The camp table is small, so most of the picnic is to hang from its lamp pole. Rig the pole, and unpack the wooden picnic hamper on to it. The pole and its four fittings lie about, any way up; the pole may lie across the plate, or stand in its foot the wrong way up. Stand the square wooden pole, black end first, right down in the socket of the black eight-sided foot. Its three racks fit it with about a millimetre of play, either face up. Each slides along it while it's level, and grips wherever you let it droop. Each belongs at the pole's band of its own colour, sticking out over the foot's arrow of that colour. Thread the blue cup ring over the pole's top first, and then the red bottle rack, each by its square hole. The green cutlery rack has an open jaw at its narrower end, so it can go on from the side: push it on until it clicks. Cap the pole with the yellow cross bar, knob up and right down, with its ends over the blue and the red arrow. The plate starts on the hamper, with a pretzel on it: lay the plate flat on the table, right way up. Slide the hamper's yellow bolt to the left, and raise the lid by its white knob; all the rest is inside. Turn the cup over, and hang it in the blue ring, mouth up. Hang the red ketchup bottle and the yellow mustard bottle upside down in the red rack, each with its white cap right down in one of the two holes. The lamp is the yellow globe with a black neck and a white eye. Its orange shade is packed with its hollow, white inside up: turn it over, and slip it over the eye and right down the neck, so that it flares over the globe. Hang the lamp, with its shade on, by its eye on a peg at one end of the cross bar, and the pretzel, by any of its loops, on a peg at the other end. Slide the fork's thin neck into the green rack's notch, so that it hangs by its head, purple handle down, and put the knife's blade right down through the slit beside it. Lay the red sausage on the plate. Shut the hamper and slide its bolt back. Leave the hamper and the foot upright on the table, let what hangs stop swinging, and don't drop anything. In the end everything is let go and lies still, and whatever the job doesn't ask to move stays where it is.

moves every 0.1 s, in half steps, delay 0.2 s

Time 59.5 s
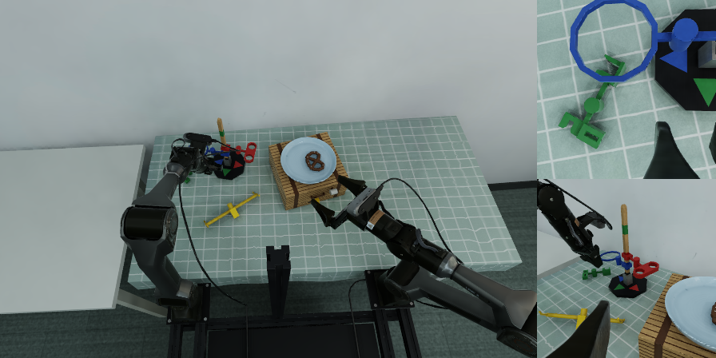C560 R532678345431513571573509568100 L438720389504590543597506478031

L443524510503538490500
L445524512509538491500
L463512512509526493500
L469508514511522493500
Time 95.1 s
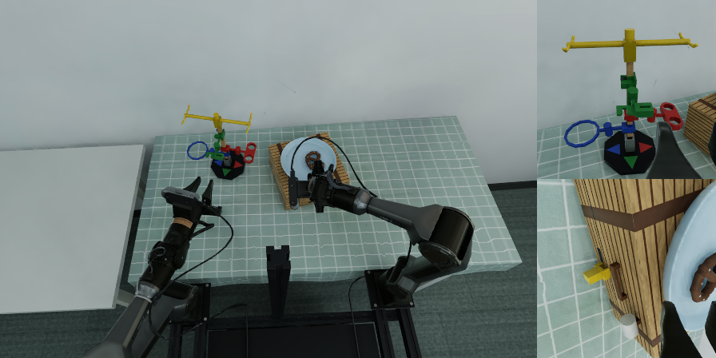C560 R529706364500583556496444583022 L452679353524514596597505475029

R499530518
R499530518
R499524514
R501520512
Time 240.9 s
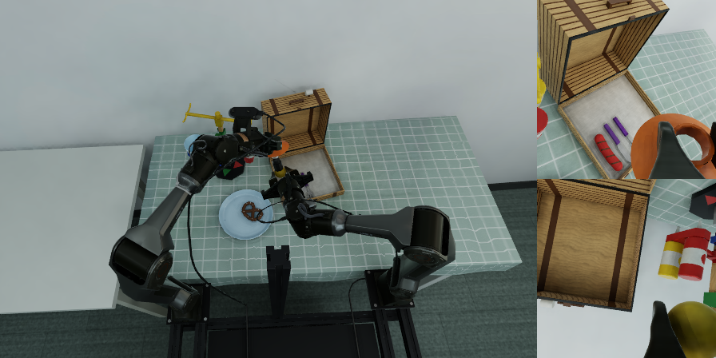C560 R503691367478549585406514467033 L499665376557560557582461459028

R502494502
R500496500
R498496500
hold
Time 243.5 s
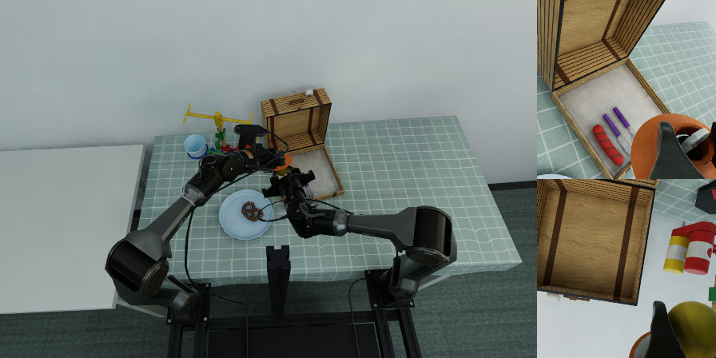C560 R504689367479548585406514469033 L501676372557560557582460459028

L504504498
L504504498
L504502498
hold
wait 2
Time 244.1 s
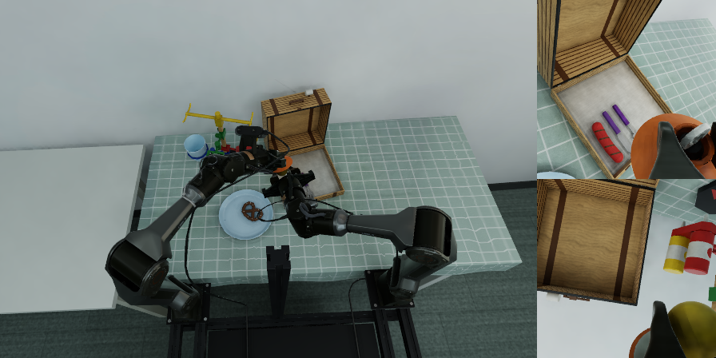C560 R504689367479548585406514469033 L502677371557560556582461459028

hold
L500502500500500502518
L500502500500500502518
L500502502500500502515
L500500502
hold
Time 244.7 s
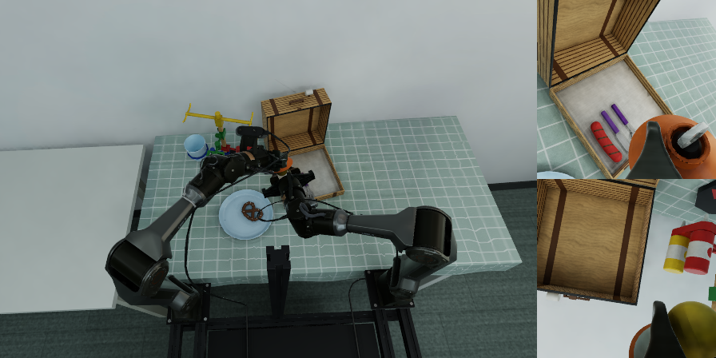C560 R504689367479548585406514468033 L502677371557560556582460459044

hold
hold
hold
hold
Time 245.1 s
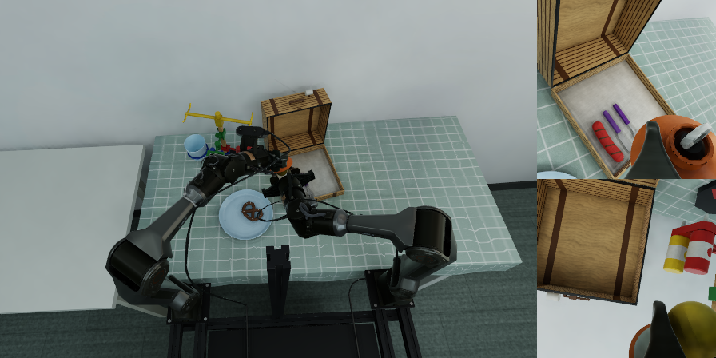C560 R504689367479548585406514468033 L502677371557560556582461459044

hold
hold
hold
L483486485
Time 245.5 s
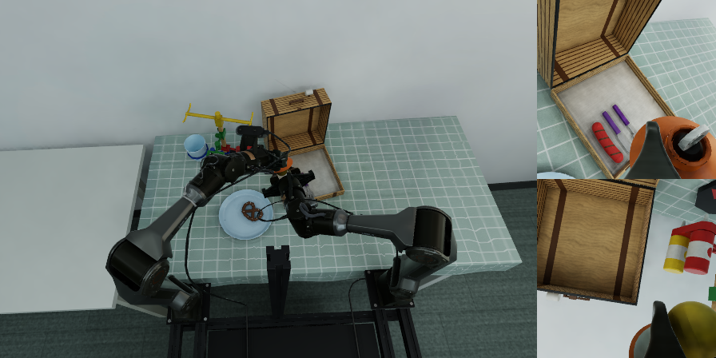C560 R504689367479548585406514468033 L502677371557560556582461459044

L466472472
L450462465502496500500
L436462464504494500500
L424480475510488505500
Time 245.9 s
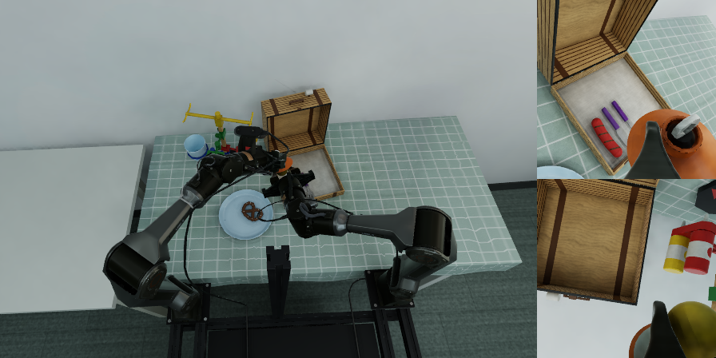C560 R504689367479548585406514468033 L499673368557560556582461458044

L415498486514484507500
L410512496519480509500
L405516506525478510500
L417512510526480508500
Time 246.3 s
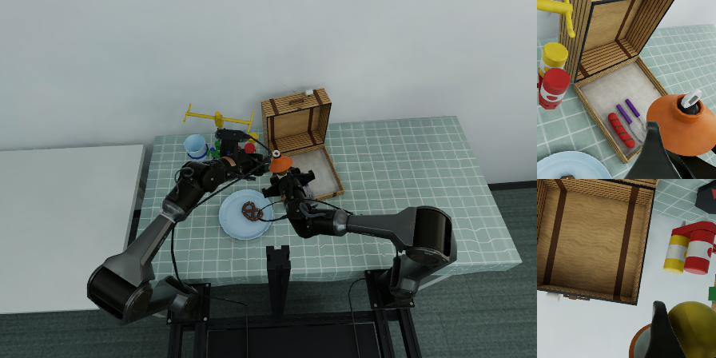C560 R504689367479548585406514468033 L487671365551558563586465462044

R481502511504504504490 L417512508529480510500
R460502521505510508490 L415512506531480512500
R456504523505512510490 L422512503527482512500
R446508528507516513490 L426508501527482512500
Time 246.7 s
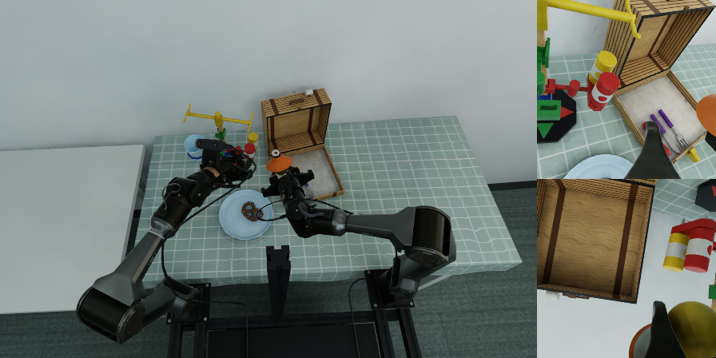C560 R501689369479546586405513470033 L473674366541551576591474468044

R436510534509518515490 L428508495527484510500
R427510539509522517490 L424508493527482512500
R448510527507516511490 L446504494521488509500
R450510527507516511490 L443504490524486508500
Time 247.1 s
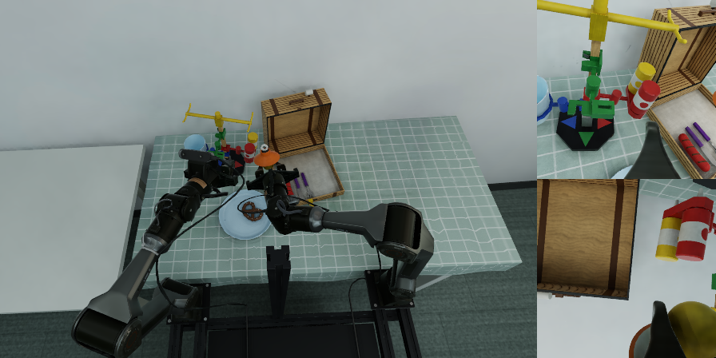C560 R491690374484540590402505480033 L462676365530543585595485474044

R442510530507518513490 L431506483527482510500
R448508529507516513490 L435506482525484510500
R462510522505512508490 L439506478525484510500
R477510516504510506490 L445504478525486510500
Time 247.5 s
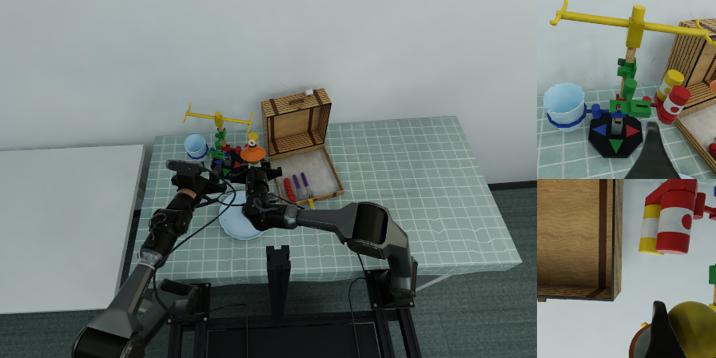C560 R481690379489535593401499489033 L452678363521534592598492480044

R483508515502508504490 L447504478524486508500
R485508513502508504490 L455502481520488507500
R493508510 L471500486514492505500
R499508510 L477500486512494503500
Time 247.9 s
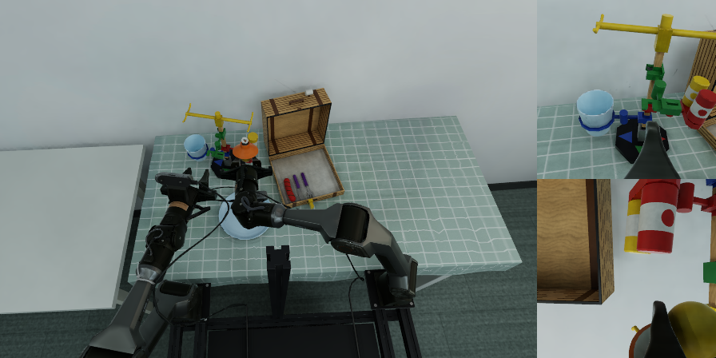C560 R477691382491532594400495492033 L445679360513525596599499487044

R505508514 L479502487512494503500
R507508517 L477504486512494503500
R509510519 L479504487510494503500
R507510520 L481502487510494503500
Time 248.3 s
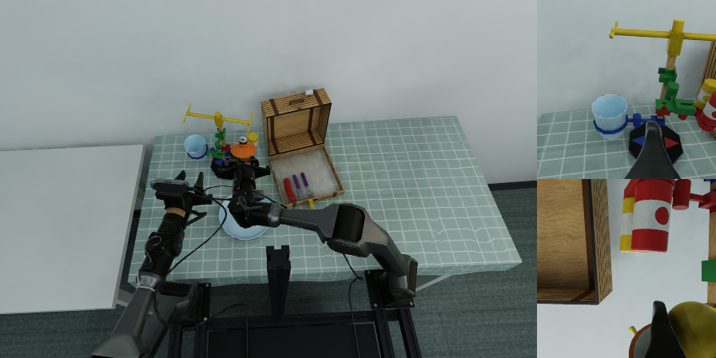C560 R477691383492532594400495494033 L442679358509520597599502490044

R505510518 L481502487510494503500
R501510518 L483502487510494503500
R499508512 L489500491508496503500
R497508508 L492500493
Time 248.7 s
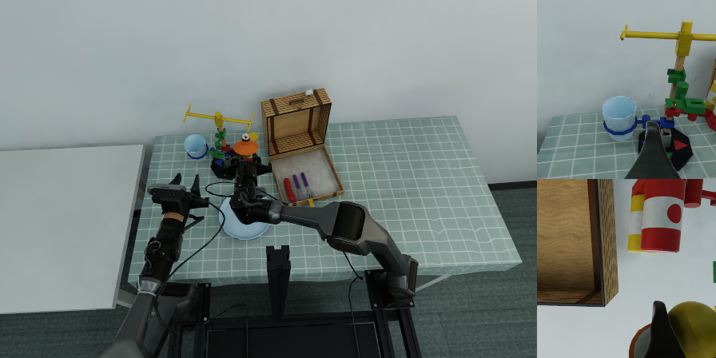C560 R478691385493532595400494495033 L439680357507517598600504493044

R498508506 L494498496
R496508506 L494500496
R496508506 L496500496
R498506504 L496500496
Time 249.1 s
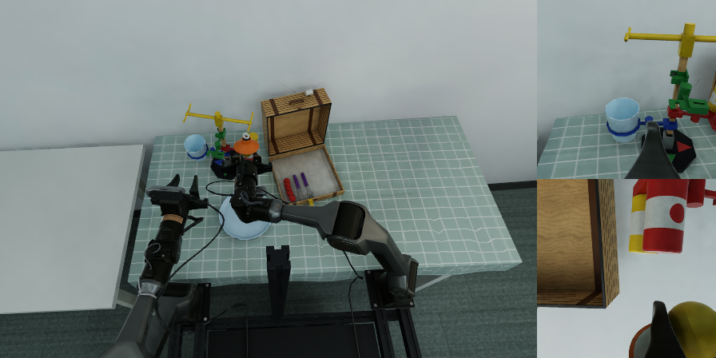C560 R478691386493532594400494495033 L439679356506516599600504493044

R500504502 L496500496
hold
hold
hold
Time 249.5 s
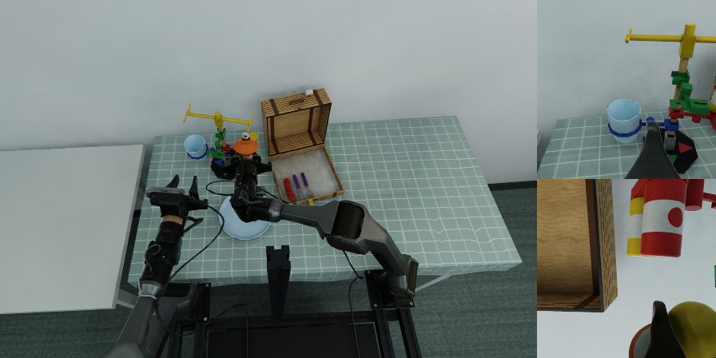C560 R478692386493533594400494494033 L438679356505514599600505494044

hold
hold
hold
R502502506
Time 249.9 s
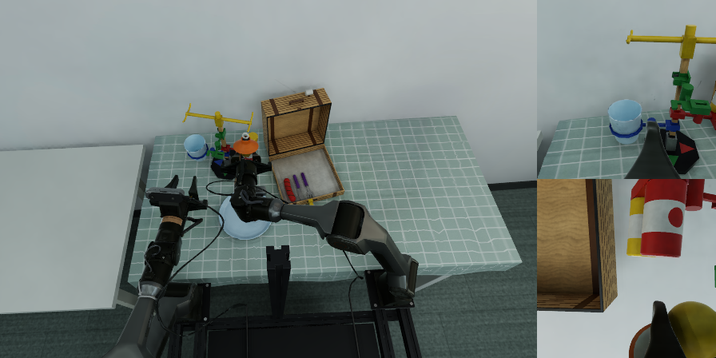C560 R478692386493533594400495494033 L438679356505514599600505494044

R503502512
R505502516502500500490
R505502516
R503500510
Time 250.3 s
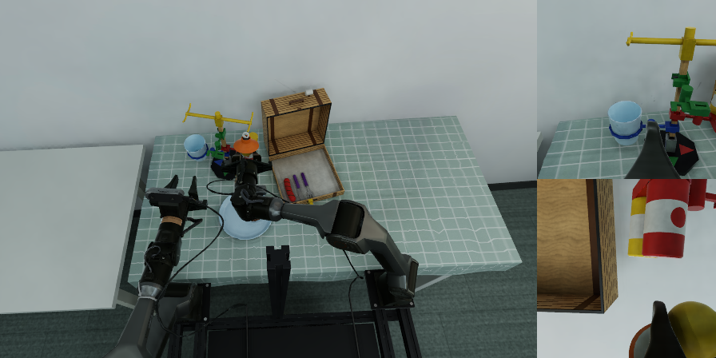C560 R478692388493533594400495494033 L438679355505513599600505494044

R502502504
hold
hold
hold
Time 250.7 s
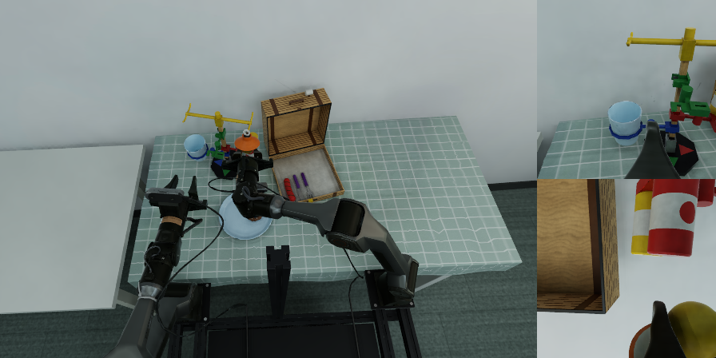C560 R479692389493532595400495494033 L438679355505513599600505494044

hold
R502502500500502504490
R502502500
hold
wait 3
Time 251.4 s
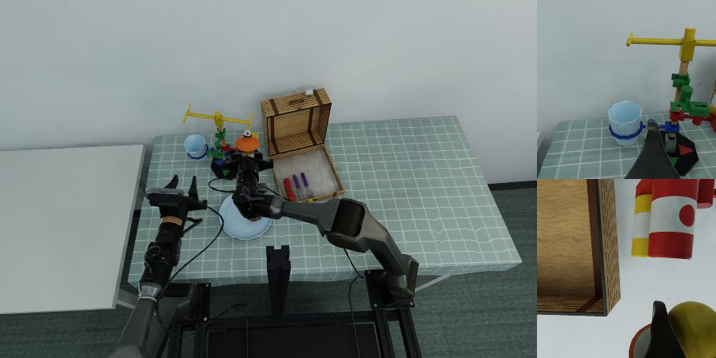C560 R479692389493532595400494494033 L438679355505513599600505494044

hold
R502500504
R502500506
R501500508
R499500508
R497498508
R498498504
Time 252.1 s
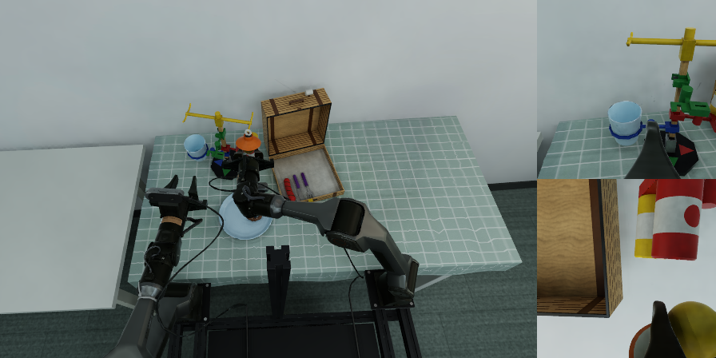C560 R480693390494532595400494495033 L438679355505513599600505494044

R496496504
R496494502
R496494502
R496494502
R496496500
hold
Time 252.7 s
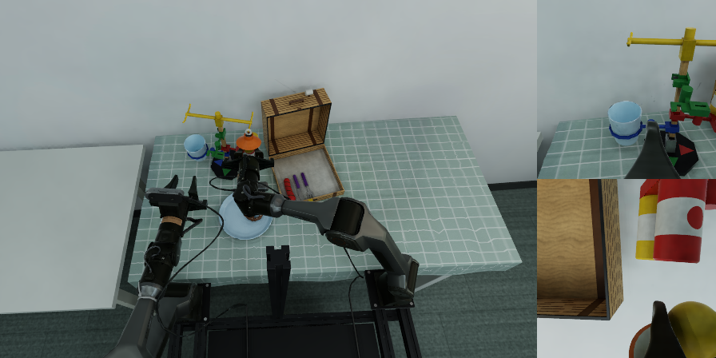C560 R479693391493532595400494495033 L438679355505513599600505494044

hold
hold
R500502504502498500490
R501504510
R503506514502496498490
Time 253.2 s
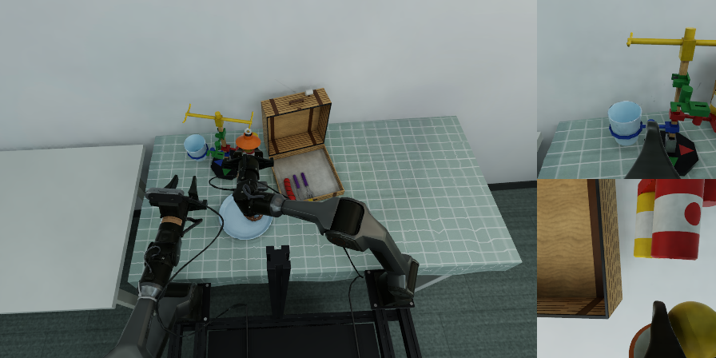C560 R479692391493532595400493495033 L438679355505513599600505494044

R507512517
R505512514
R505510512504498498490
R503510508506498498490
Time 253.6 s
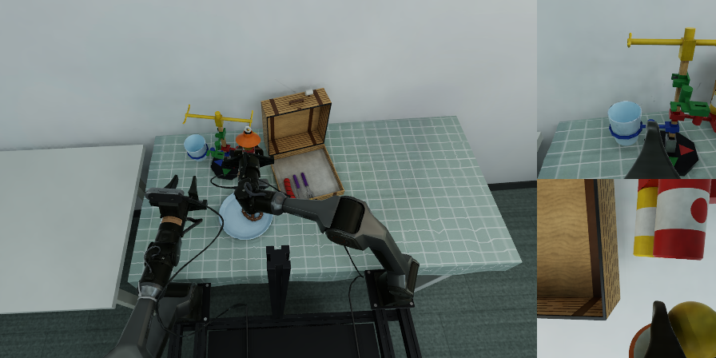C560 R480692393492530595400494493033 L438679355505513599600505494044

R501508508506500498490
R501508508506500498490
R503506508506500498490
R505504508506502498490
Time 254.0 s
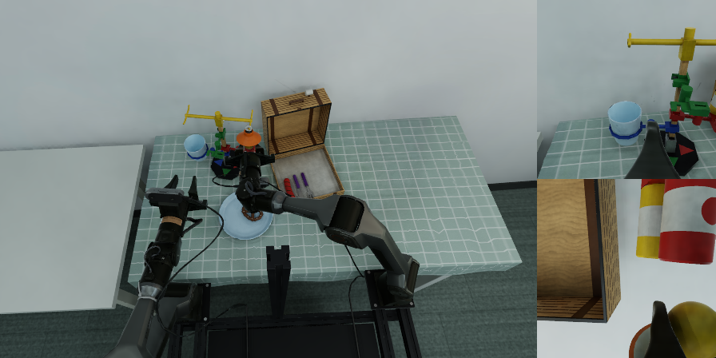C560 R480693395491527596400495492033 L438679355505513599600505494044

R505506508506502498490
R505506508508502499490
R507506509508502499490
R509504509508502499490
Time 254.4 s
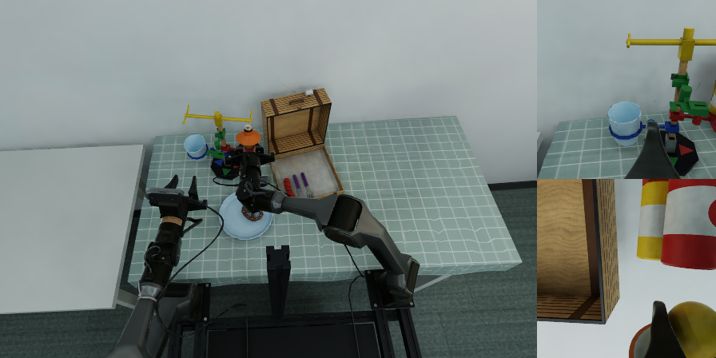C560 R479693396490524597400496491033 L438679355505513599600505494044

R509504509508504499490
R510504505506504498490
R510504503
R508504501
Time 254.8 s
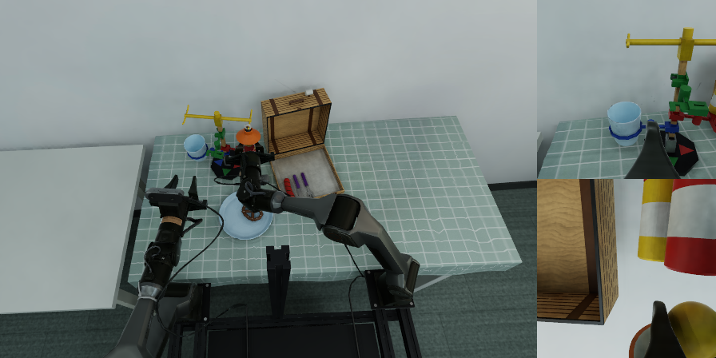C560 R479693398490520597401496491033 L438679355505513599600505494044

R508504501
R508506501
R508504501
R506504500
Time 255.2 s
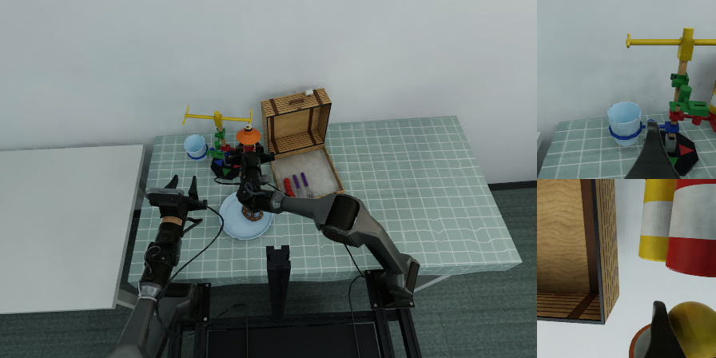C560 R480693398491519598400496491033 L438679355505513599600505494044

hold
hold
hold
hold
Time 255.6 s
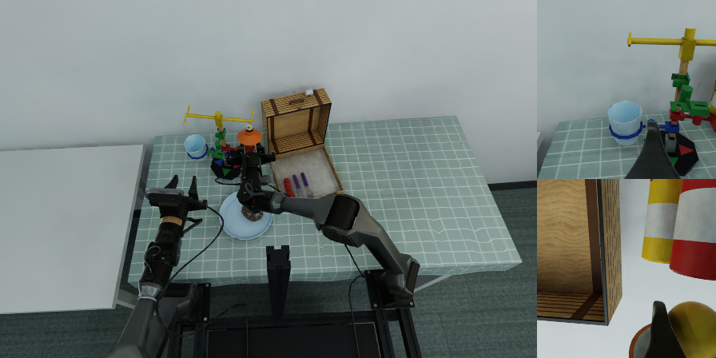C560 R480694398491519598400497492033 L438679355505513599600505494044

R500500500500500500515
R500498500500500500515
R500498500500500500513
hold
hold
